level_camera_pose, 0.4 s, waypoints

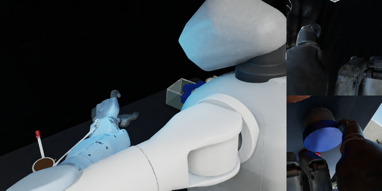R 111 749 676, -2 98 -17, 100 1 -4, 61, tips -61 -57 201, -59 -130 202, -27 -76 98, -7 -80 92, 11 -87 83. L -62 531 731, 35 58 74, -70 -37 62, 78, tips -59 53 199, -60 145 199, -22 76 100, -3 78 94, 16 85 83. Camera 797, 0 55 84, 100 0 0
R528687419498598483600501496061t500500500i500500500m500500500r500500500l500500500 L484633433535558574430463562078t500500500i500500500m500500500r500500500l500500500

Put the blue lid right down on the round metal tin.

R528689419499598483600501496045 L484633433535558574430463562081
